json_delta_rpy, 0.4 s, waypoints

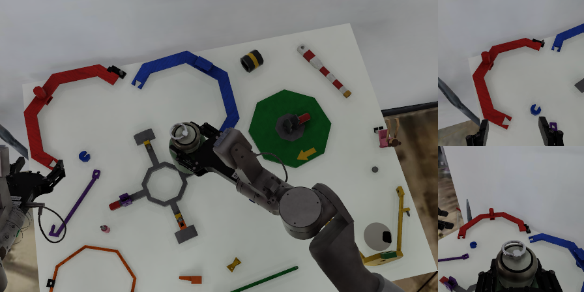R 436 36 168, 73 63 -27, 65 -76 -1, 50. L 467 330 105, 77 -23 -59, -28 -96 -1, 70. Camera 156 33 960, 31 -6 -95, -21 -98 0

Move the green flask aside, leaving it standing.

{"right": {"position": {"x": 76.3, "y": -140.4, "z": 4.7}, "rotation": {"roll": 0.3, "pitch": -0.8, "yaw": -9.0}, "grip": 0.13}}
